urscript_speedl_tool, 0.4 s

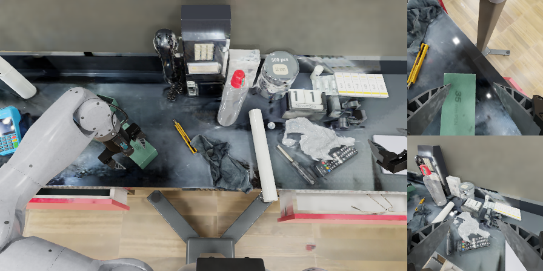R 453 635 238, -29 55 78, 93 -1 36, 82. L -222 821 242, 25 95 -19, -65 2 -76, 83. Camera 899, 0 94 35, 100 0 0

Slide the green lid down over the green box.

speedl(in_tool([0.000, 0.000, 0.000, 0.00, 0.00, 0.00]), a=5) # right
rq_move(2) # right
speedl(in_tool([-0.068, -0.055, 0.003, -0.04, 0.05, 0.06]), a=5) # left
rq_move(0) # left
